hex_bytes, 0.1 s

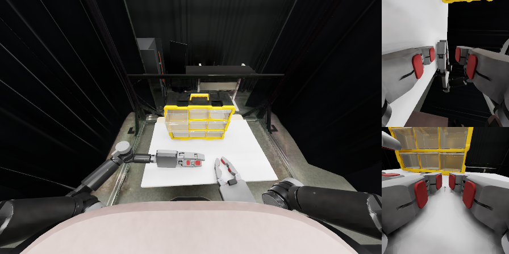R 186 650 297, -23 5 97, 97 0 23, 24. L 69 617 272, 99 15 3, 15 -99 0, 60. Base. Camera 673, 0 75 66, 100 0 0

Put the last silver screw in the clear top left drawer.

7F77FD7F4800800800C728008008008008008006DF800800800
